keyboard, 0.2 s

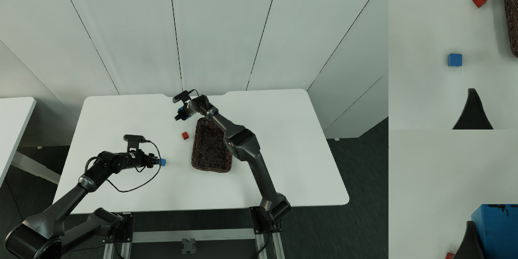R -70 881 617, -35 86 37, 77 4 64, 50. L -204 777 319, 30 87 40, 95 -23 -21, 56. Camera 998, -2 86 51, 100 2 0

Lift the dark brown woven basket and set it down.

R> d28 r17 w9 i1 q7 j2 x40 L> d43 f25 w26 k5 e1 l1 x1
